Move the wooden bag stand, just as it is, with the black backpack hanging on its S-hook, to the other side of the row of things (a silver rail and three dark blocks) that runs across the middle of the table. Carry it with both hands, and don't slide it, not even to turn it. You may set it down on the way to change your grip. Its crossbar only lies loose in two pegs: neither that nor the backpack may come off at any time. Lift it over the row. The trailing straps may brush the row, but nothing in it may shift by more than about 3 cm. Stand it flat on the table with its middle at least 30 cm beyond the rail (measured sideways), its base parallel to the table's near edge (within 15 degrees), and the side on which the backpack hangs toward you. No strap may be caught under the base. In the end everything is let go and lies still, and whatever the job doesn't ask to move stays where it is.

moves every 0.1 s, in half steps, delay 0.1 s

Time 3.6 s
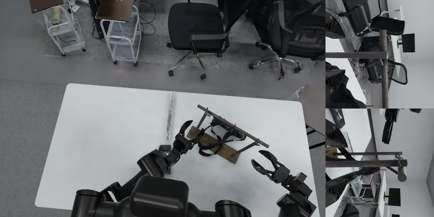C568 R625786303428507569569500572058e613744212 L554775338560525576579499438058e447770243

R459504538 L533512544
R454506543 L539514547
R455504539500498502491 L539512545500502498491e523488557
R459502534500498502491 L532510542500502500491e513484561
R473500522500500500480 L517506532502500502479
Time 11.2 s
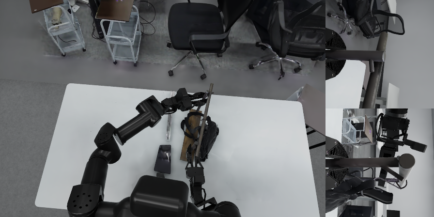C568 R546784314498506600600500502016e578749178 L568775376593524529530500405015e451738298

R498518498 L494526499e505496503
R500516498 L494526499e505496503
R500512500e511502508 L496520499
R500508500e513502506 L496516501
R498506498 L496514499
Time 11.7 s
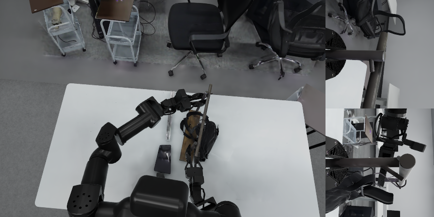C568 R546786314498505600600500502016e578750179 L568777376593523530531500405015e451738298

R500506498 L496512499
R500506498 L496512499
R500506498 L495512497
R500506498 L496512499
R500506498 L496512499
R500506498 L498510498
R500504498 L500506498
R500504498 L500506498
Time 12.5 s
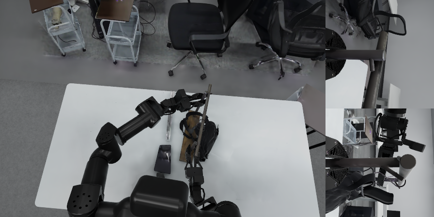C568 R546786314498505600600500502016e579750180 L568778376592524530530500405015e451738298

R500504498 L500504498
R500504498 L500504498
R500504498 L500504498
L500504498
L500504498
L500504498
L500504498
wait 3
R500502500498500500514 L500504498498500500516
R500502500498500500514 L500504498498500500516
R500500500500500500513 L498502500500500500513
R501488504504500499506 L499490506502500498505
R501490504 L499490506
R501492504 L499492508
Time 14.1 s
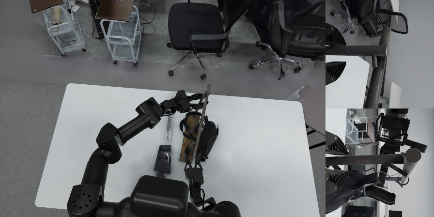C568 R545788314498507600600500502029e579750179 L568780375592525528530500404028e451738298

R501494504 L499492506
R500496502 L499494504
R501498496500500500518 L498496500500500500519
R501498492500500500518 L496496501500500500519
R503498467500498500524 L484496498500500500525
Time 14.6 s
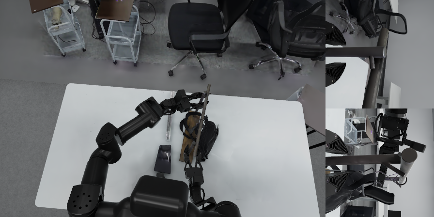C568 R545787314498506600600500502037e580749179 L568778375593525529530500404037e450738298

R506498447500498500516 L473496496500500500516
R530500429500490500510 L445498494498502502509
R550498424500482500500 L426498489499506504500
R577502460500472498500 L411500483499506506500
R587504501500466498500 L415498472499506504500
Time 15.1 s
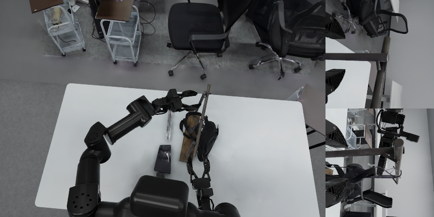C568 R554785300486505599599503514057e593739177 L553777374593527526527500404057e435737297

R593496543503464495500 L427500454499502504500
R586494564503464495500 L435504441497498507500
R581490581506468497500 L448502423497496507500
R574490588504470497500 L454500418497492507500
R563490596501472496500 L464500402497488505500e423508445
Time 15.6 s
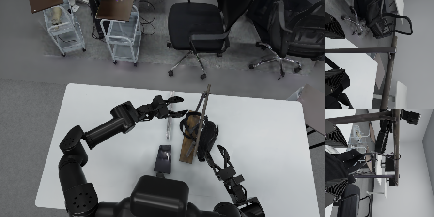C568 R575784315456503590590502544057e614734195 L536776361590532530531500405057e413736290

R557488601501472496500 L469498395497486505500e431512439
R545486603502474498500 L479496386497484505500
R541486603501476496500 L483492385497480505500
R527482601501478496500 L492494376496480503500
R521482600500480498500 L496500375496478503500
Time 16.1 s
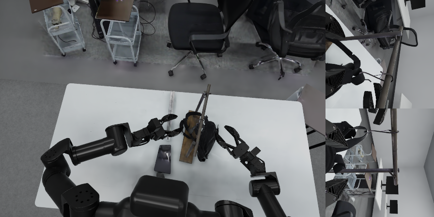C568 R584782339436505576576501564057e618739217 L530774336581535546549501413057e400738277

R504482594498478498500 L506502374494478503500e498542446
R493482594497480496500 L512502375494478503500e516556445
R473482589497480494500 L523502381496476499500
R458484585497480492500 L530506386496476499500
R453488565497482492500 L533514408494484501500
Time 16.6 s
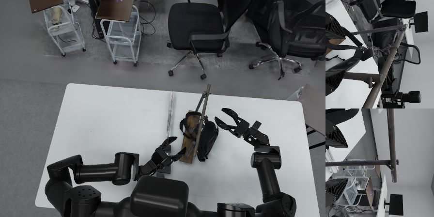C568 R580780358423510563564501577057e614744238 L531774311568537563567502426057e402748267

R452490547497486494500 L533512435496490501500
R469496525497492496500 L519510467498494500500
R483498511 L511510480
R496502503 L503506495
R498504500 L501504496e504508487
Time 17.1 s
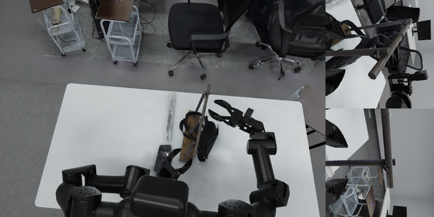C568 R572778367419514556557500582057e611744249 L536775300564539566572500431057e411756262

L499506496e502506488
L500502498
L502500498
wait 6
R494500503 L502502502
R491500505 L503502506
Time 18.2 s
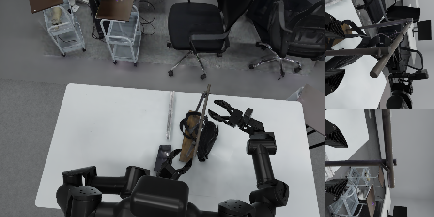C568 R572778367419514556557500582057e610744250 L537776300564539566572500431057e412757261

R474502518 L511510519
R459502526 L519514532
R446502534500498500500 L526518543
R445504536 L531520548
R447504538500498502492 L531520548502496500493
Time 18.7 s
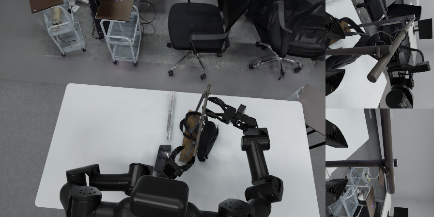C568 R562780373418514556556500583057e606746255 L542780306564539566572500430057e416759262

R452506533500500502492 L531518546502496500493
R469504523500500500480 L521512531500498500480
R483500511500500500484 L509506521500500500483
R497500505500500500460 L504502512500500500460
R498502502500500500460 L499500508500498500460e503504493
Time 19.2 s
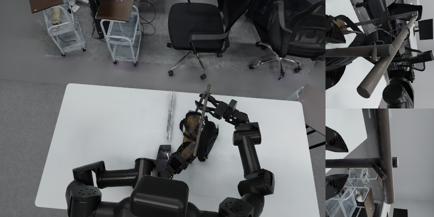C568 R555780378418514556556500583035e601747260 L547783312564539566572500431035e421760265

R500500500500500500470 L499498506500498500470e501504492
R500500498500500500486 L498500502500500500485
R500500498500500500486 L498500502502500500485
R500500498500500500486 L499500504502500500485
L499500504
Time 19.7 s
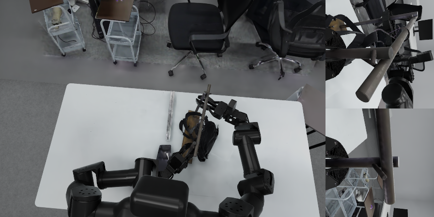C568 R555781378418514556556500583015e601747260 L547782312564539566572500431016e422761264

L499500504
L498500502
L498500502
L498500502
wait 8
R500494500 L498496502
R500490500 L498492502
R498466500 L498466502
R498442502 L501442504
R499408504 L503406506
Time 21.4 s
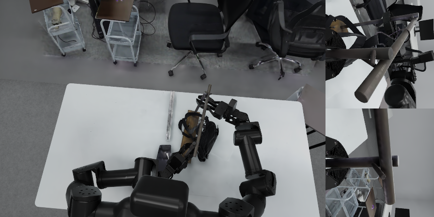C568 R555776378418515556557501582015e604745258 L546779312563540566572501431016e423760265

R499388504 L503388506
R497374508 L496374511e533500521
R497372510504502501490 L488372516e536500523
R494376517506504501490 L471378524501502496490
R495382521506506499490 L460386532501504496490
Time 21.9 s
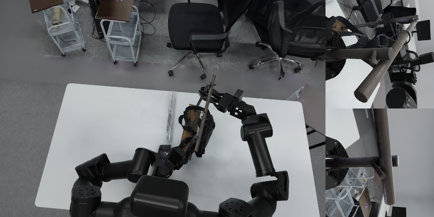C568 R555752379419516557558502581015e612739257 L543753314564541565571500430016e425758272

R492404525506508499490 L440408545503504495490
R488420526506510501490 L429428553503506495490
R481450525504510501490 L413460557504506499490
R475466522504510501490 L407476558504506499490e398458477
R470478515504510501490 L401488557502504500490e395458457
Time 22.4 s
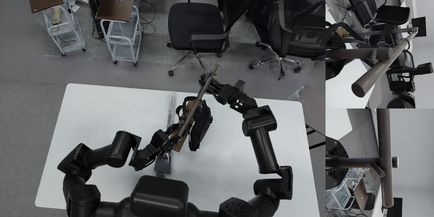C568 R553739385425516564565501576015e613736258 L527740325568540562567500426016e413749277

R465482509504512501490 L399492555502504500490
R460484504502512502490 L397492553502506500490
R455484498502510502490 L396494551500506498490
R450484491504510501490 L394496550500504500490
R445484486504512501490 L395498544500504500490
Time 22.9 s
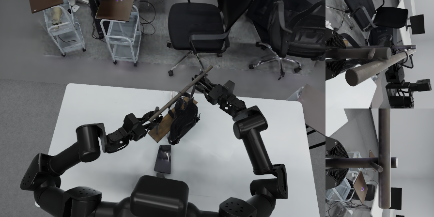C568 R542738386433515572573501568015e610740258 L499738340572539557562500421016e387733262

R438486479502510502490 L394500538500506500490e448444433
R434486475502510502490 L394502534498506500490e462456437
R427484468502510502490 L391502530498504498490
R422484463502510502490 L389500526498504498490
R415484456504508501490e457538498 L387502518498504500490
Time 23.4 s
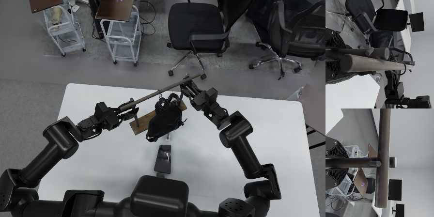C568 R526738379441516579580501560015e604746257 L472737348576539552556500417016e377722247

R410482452504508501490e449540499 L387502516498504500490
R405482447502508502490 L388500508500504498490
R401482442502508502490 L384498507
R398482440505506503490 L387498500500502498490
R398482438505506503490 L392498494
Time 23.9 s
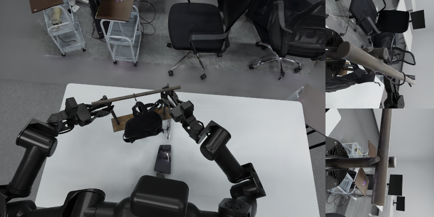C568 R503738366448516584585500553016e591755256 L444737349578539548552501414016e376723237

R400484438502506502490 L395500489498502498490
R402484436502504502490 L399500484
R404496437503504504490 L404512482499502496490
R406512437503504504490 L408526477
R415540442503504504490 L418554478
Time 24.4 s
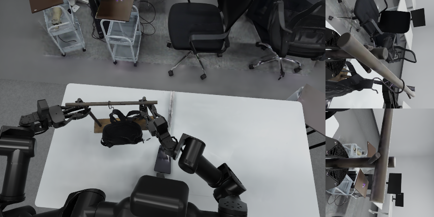C568 R480739350453515587588499548016e576762255 L419740345580539545549501413016e377725232

R424560448 L428570478500500498490
R439580456500502502490e488510475 L444590478
R448588463e491508479 L453598481
R464578475500502500490 L467588483497502496490
R473566482 L476574487e516532510
